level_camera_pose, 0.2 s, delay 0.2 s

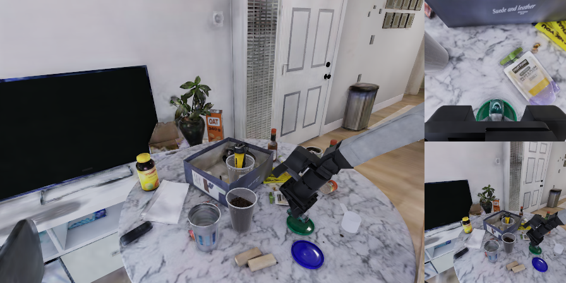R 257 528 517, -28 89 35, 76 -2 65, 23. Camera 572, -2 43 90, 100 6 0
R564632379472589535576498565023

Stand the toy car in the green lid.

R565632379463586535568499574000
